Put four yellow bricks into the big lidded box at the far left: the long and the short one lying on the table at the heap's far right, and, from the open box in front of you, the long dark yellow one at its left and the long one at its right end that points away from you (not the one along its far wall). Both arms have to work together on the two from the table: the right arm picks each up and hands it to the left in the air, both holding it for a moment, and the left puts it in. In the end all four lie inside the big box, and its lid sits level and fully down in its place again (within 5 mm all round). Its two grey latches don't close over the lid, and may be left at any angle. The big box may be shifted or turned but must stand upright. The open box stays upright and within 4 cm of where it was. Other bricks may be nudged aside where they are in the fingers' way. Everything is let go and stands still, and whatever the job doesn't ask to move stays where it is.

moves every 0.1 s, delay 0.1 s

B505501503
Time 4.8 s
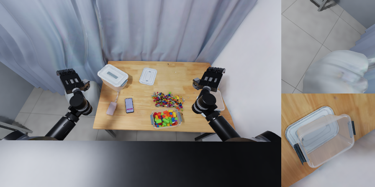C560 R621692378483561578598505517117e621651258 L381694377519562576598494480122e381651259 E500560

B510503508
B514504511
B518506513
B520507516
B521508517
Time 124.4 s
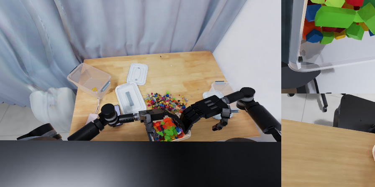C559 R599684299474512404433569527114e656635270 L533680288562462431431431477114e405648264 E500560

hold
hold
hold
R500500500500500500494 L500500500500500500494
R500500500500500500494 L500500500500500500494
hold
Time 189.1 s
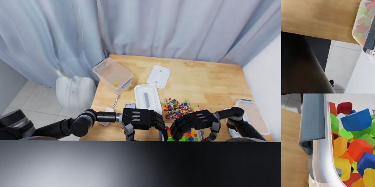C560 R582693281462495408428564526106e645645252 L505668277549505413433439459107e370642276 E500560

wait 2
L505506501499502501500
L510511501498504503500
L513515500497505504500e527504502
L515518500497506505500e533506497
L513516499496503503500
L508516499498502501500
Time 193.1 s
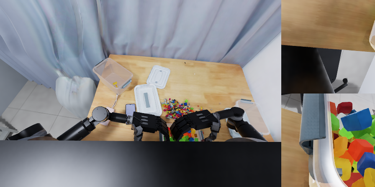C560 R582693281462495408428564526106e645645252 L512689277540505409435432467107e393649262 E500560

L500502500
L500502500
L500500500
L500500500
hold
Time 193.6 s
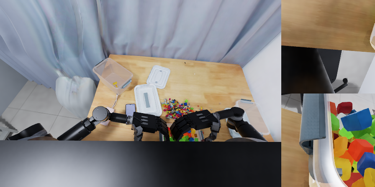C560 R582693281462495408428564526106e645645252 L512690277540505409435432468107e393649262 E500560

hold
L500500500
R499499500 L501499500499501499500
hold
R499500500 L502499500
hold
L502500500
R499500500
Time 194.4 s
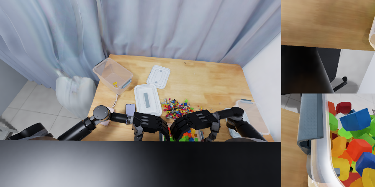C560 R581693281462495408428564526106e645645252 L512690277540504408434432469107e394649263 E500560

L501500500
hold
hold
R501499500
R501498500
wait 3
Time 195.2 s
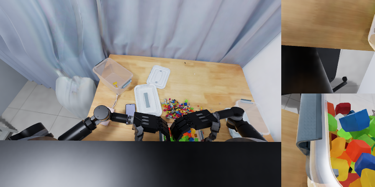C560 R581693281462495408428564526106e645645252 L513690277540504408434432469107e394649263 E500560

R500501500
L501500501
L502500501
R500501500 L502500500
R500500500 L500500500
R500500500 L500500500
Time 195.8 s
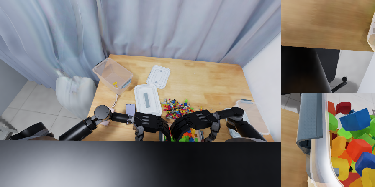C560 R581693281462495408428564526106e645645252 L513690277540504408434432469107e395649263 E500560

hold
R500499500 L500499500
R500498500 L499498500
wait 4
R501501500
hold
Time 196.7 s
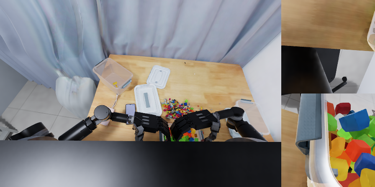C560 R581693281462495408428564526106e645645252 L513689277540504408434432469107e394649263 E500560

hold
R500501500
hold
hold
hold
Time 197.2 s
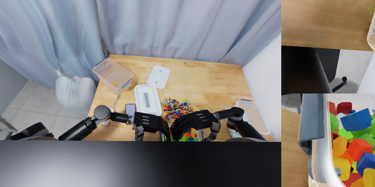C560 R582693281462495408428564526106e645645252 L513689277540504408434432469107e394649263 E500560

hold
R500500500501500500508 L500500500500500500511
R500500500501500500508 L500500500500500500511
hold
R500500500
hold
R501500500 L499500500
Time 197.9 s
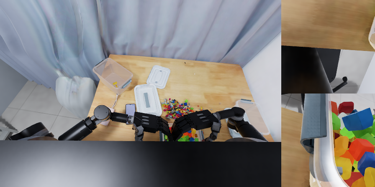C560 R582693281462496408428564526112e646644252 L513690277540504408434432469116e394649263 E500560

R502500500 L498500500
R502500501 L498500499
R502500501 L498500499
L498499500
hold
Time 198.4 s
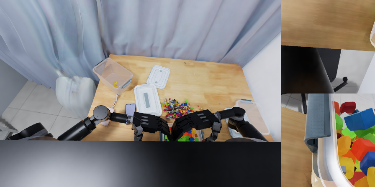C560 R583693281462496408428564527113e646644252 L512690277540504408434432469117e393649263 E500560

hold
hold
R500498500 L500499500
R500497500 L500498500
R500497500 L500497500
R500497500 L500496500
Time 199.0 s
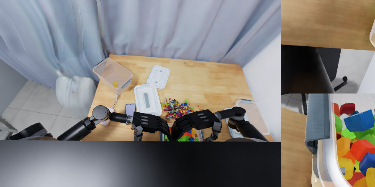C560 R583693281462496408428564526114e646644252 L512689277540504408434432469117e393649263 E500560

R500496500 L500496500
R499496500 L501496500
R499496500 L501496500
R500496501 L500496500
R500497501 L500497500
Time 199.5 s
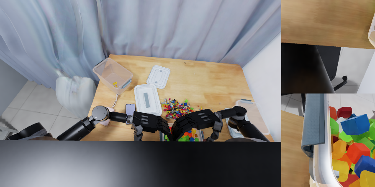C560 R583691281462496408428564526113e647644251 L512687277540504408434432469117e393649263 E500560

R500498500 L500498500
hold
hold
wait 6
R500497500 L500497500
R500495500 L500495500
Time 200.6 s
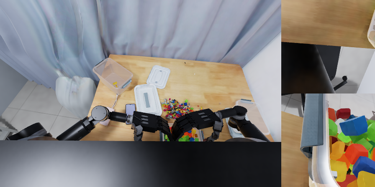C560 R583690281462496408428564526113e648644251 L512686277540504408434432469117e392649263 E500560

R500495500 L500494500
R500494500 L500494500
R500493500 L501493500
R500492500 L501492500
R500492501 L500492500
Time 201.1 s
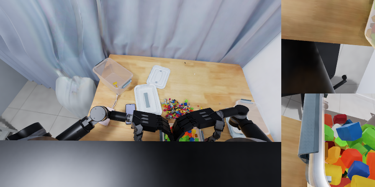C560 R583686281462495408428564526114e649644250 L512683277540504408434432469117e392649263 E500560

R500492501 L500492500
R500493500 L500493500
R500494500 L500494500
R499496500 L500496500
L500498500
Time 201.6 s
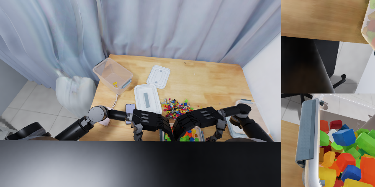C560 R583683281462496408428564526114e650643249 L512679277540504408434432469117e391649264 E500560

hold
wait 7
R500497500 L500497500
R500494500 L500495500
R500491500 L500492500
R499489500500500499500 L500490500
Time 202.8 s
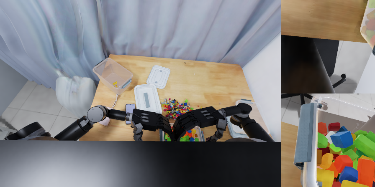C560 R583681281462495408428564526113e651643248 L512677277540503408434432469117e391649264 E500560

R498486500 L499488499500500499500
R498484500500500499500 L498487498
R495483500500499498500 L494487498501499498500
R492482500 L491487497501499497500
R486483501501498498500 L487489496500498497500
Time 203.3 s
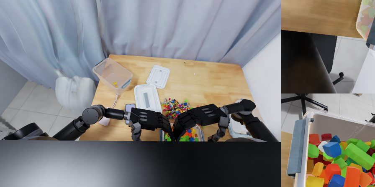C560 R582673280461496408430566526113e652643246 L510672276539503408432434469117e388650265 E500560

R482484501501498497500 L483491496501498497500
R481489501502498497500 L482497495501498497500
R482493501502497497500 L482501495500497497500
R481495501501497497500 L481503494500497498500
R480497500501497498500e484505509 L481504493500498498500
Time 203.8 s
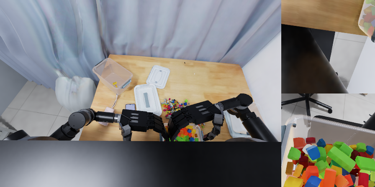C560 R572667281465499406433570525114e649644250 L501669274543502410430438465117e378652257 E500560

R479497499501497498500e482505509 L481505492500497497500
R478497500501497497500 L481505492500496497500
R479498500501497497500 L481505491500497497500
R480498499501497498500 L482506491501497497500
R482499499501497498500 L484506492500497498500
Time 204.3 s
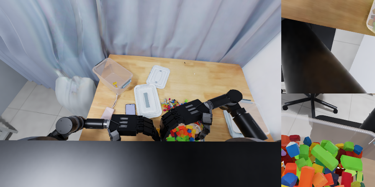C560 R561666281470502405436573522114e642646256 L490672270548500412428443460117e367652247 E500560

R483500499500497498500 L485506492500497498500e482496485
R483503499501497498500 L485510492500497498500
R483507499501497498500 L484514492500498498500
R483510499500497498500 L486516492500497498500
R484512499501497498500 L487518492500497498500
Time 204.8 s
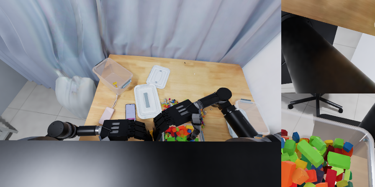C560 R552668281476504403438576519114e635646261 L482678266553499415428446456117e358650237 E500560

R486514498501497498500 L488519492500498498500
R488516498 L490520493499498498500
R491516499500498499500 L494519494499498499500
R494516499 L497517495499498500500
R496516499500498500500 L498518496500498499500
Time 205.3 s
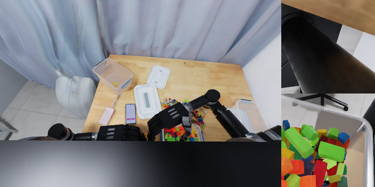C560 R545677280480506402439577517114e628647263 L477688263556498417429448453117e357649229 E500560

R497517499 L499519496
R498518499500499499500 L500519496
R498519499 L500520497500498500500
R498519499e489502498 L499520498
R499519499e489502498 L499519498
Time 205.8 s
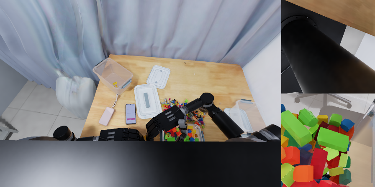C560 R544686280484507402439578516114e625646265 L476698260560498420430449449117e361649224 E500560

R499519500 L500519500
R499519501 L501519501
R499517501 L501517502
R499515502 L500515503
R498513505 L499513505
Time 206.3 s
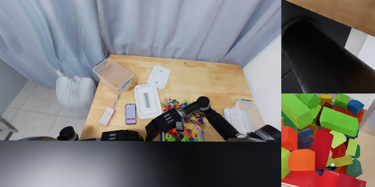C560 R543696281484507402439578516114e621647264 L475709260560498420430449449117e366650226 E500559

R497512506 L499511507
R497510507 L498509508
R497508507 L497508508
R497506507 L498507508
R497505506 L499506507
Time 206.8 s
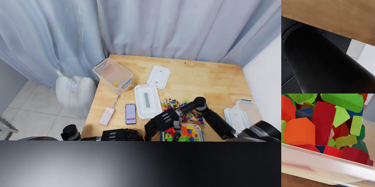C560 R542702285484507402439578516114e616646268 L474715264560498420430449449117e369651231 E500559

R497505505 L498504506
R497504505 L498504505
R498502504 L499503505
R499502503 L500502504
hold
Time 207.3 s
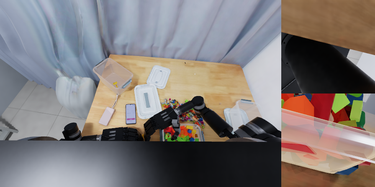C560 R541705287483507402439578516114e613645271 L473717267560498420430449450117e371652234 E500559

hold
hold
hold
R498498502500498500500 L499498501
R497497504 L499497502500499500500
R495497508500498500500 L498497504500497500500
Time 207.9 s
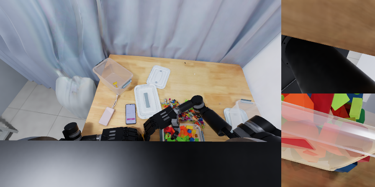C560 R541705288485507401439578515113e611644274 L473717267560498420430449449117e371652234 E500559

R494497511500497500500 L497497504500497500500
R494498511500497500500 L497499504500497500500
R495500509500497500500 L498501504
R497500505 L499501502
hold
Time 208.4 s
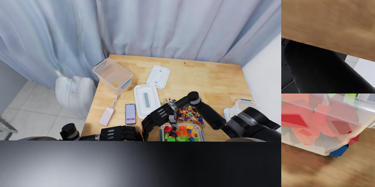C560 R539706293488507401438578513113e605641280 L472718270562498422432449447117e369653235 E500559

hold
hold
hold
R501498500500500500493 L499498500500499499493
R502498501500500500493 L498498499500499499493
R504498502 L496498498
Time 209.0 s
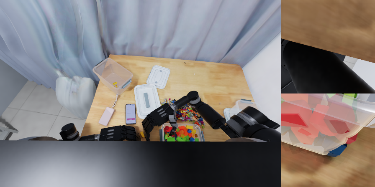C560 R538704293490507401438578512107e604639281 L471716269564497423433449446110e369651232 E500559

R505496502 L495496498
R505492502 L495492497
R504488502 L496489497
R505482503 L495488498
R505476503 L495487498
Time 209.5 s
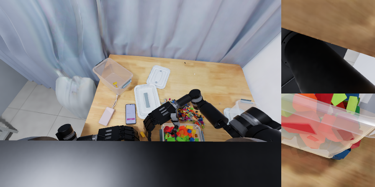C560 R541699294490507401438578511107e609640281 L469712268564497423433449446110e365650229 E500559

R506468504501501500500 L495483498501501501495
R508462505501502500500 L495480499502501501495
R510465509504506499500 L500483504507502500494
R510469512507510497500 L505485509511503500494
R511477514510514495500 L511488515516505500493
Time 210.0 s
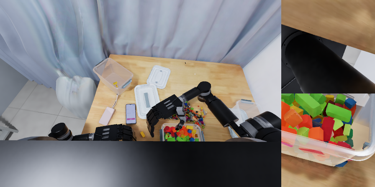C560 R544680298483510402441579519107e620641277 L468703269562503422432453444098e360649227 E500560

R512483517511518494500e528507475 L516491520520506501491
R513486517512519494506e525506474 L520492521520506501492
R512487518513519495506 L520494521521507500491
R512493520512519494500 L521499520521507500494
R512499522512519494500 L523504518520506501491
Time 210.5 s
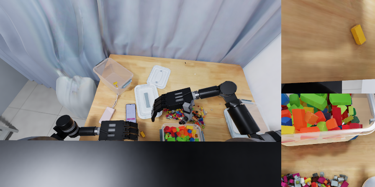C560 R550671308453534419463576553113e635644265 L477699279552535422425476438075e365650236 E500560

R511508524512519494500 L525509517520506501493
R511515525512519493500 L526513516521507500492
R510517526512519494500 L525514514519506500495
R509519526511519494500 L524515513517506501494
R510520526511519494500 L520514511513505501500e517500518
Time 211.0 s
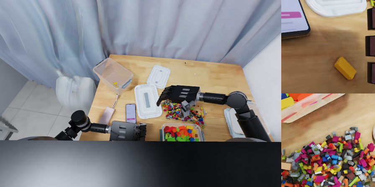C560 R556678323433557452498563577113e641646251 L491706289543564437418499443055e376652245 E500560

R509519527512519494500 L517513509509503500500
R508518524511518494500 L511511505504501500496
R507517523510517495500 L507508502
R505514518508514496505 L503504501
R503511513506510497505
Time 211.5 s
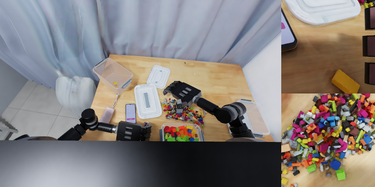C560 R562688337430571491533544584114e631650238 L497712292541571443416505446050e384652251 E500560

R501506507503505498500
hold
hold
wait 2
L504505504501498500500
L509510509501495500500
